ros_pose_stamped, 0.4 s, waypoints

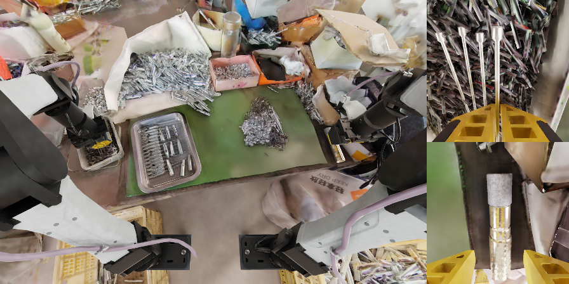R 305 -398 54, 7 -4 -100, 7 -100 4, 41. L 306 359 31, 0 -1 -100, 49 -87 1, 2. Camera 56 7 550, 44 0 -90, 0 -100 0
right_pose: {position: {x: 0.3053, y: -0.3978, z: 0.0537}, orientation: {x: 0.998, y: 0.037, z: 0.035, w: 0.021}}
right_gripper: {position: 0.0406}
left_pose: {position: {x: 0.3063, y: 0.3592, z: 0.0307}, orientation: {x: 0.967, y: 0.255, z: -0.002, w: 0.005}}
left_gripper: {position: 0.0022}

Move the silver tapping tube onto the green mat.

right_pose: {position: {x: 0.3047, y: -0.3988, z: 0.0529}, orientation: {x: 0.999, y: 0.037, z: 0.033, w: 0.023}}
right_gripper: {position: 0.0414}
left_pose: {position: {x: 0.3017, y: 0.3607, z: 0.0281}, orientation: {x: 0.967, y: 0.254, z: -0.007, w: 0.002}}
left_gripper: {position: 0.0001}
